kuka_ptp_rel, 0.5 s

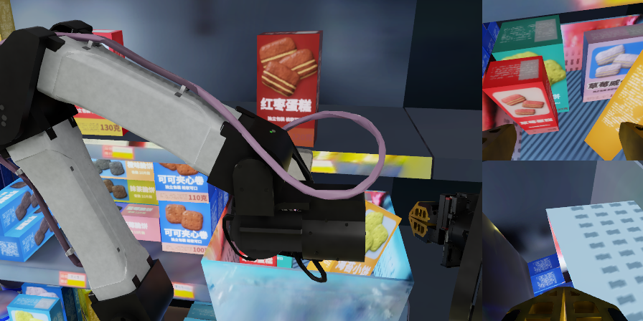R joints -23 43 7 11 -57 81, 246 -166 133, 79 57 -23, -31 4 -95, 0. L joints -92 66 42 -62 -62 -83, 138 31 165, 88 -7 -46, -10 -99 -4, 75. Camera -406 -3 479, 91 16 -38, 17 -99 -1

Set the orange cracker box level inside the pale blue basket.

R: PTP_REL {A1 1.18, A2 0.02, A3 0.08, A4 -0.41, A5 1.05, A6 -0.28}
L: PTP_REL {A1 -9.17, A2 10.74, A3 6.13, A4 -5.37, A5 9.66, A6 -14.67}
L: GRIP(80.4)
